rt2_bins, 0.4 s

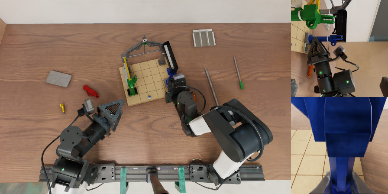R 389 -87 64, 92 24 -31, 25 -97 0, 19. L 223 118 204, 74 -65 -18, 10 -15 98, 92. Camera 62 32 784, 33 -1 -94, 0 -100 0

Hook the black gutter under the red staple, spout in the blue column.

0 120 130 127 129 129 119 254 128 128 128 128 128 128 0
